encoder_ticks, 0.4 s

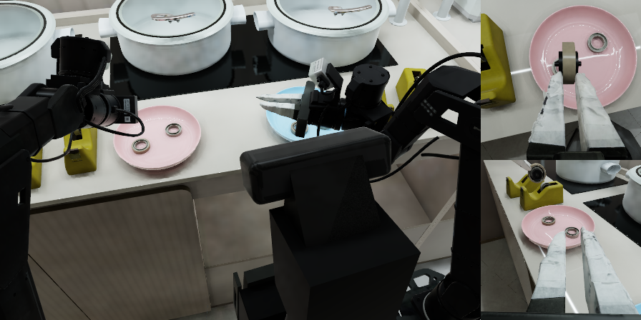R joints 16 112 -37 -76 42 0, 388 -101 173, 52 85 0, 85 -52 0, 16. L joints -22 109 -87 19 2 -4, 453 167 163, 70 -22 -68, -29 -96 1, 10. Camera -124 101 658, 61 -18 -77, -28 -96 0
2229,3324,1623,1187,2521,2045,16,1801,3294,1057,2267,2066,2004,10

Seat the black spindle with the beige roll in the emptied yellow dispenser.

2221,3317,1632,1189,2531,2045,17,1905,3300,1056,2273,2023,2046,0
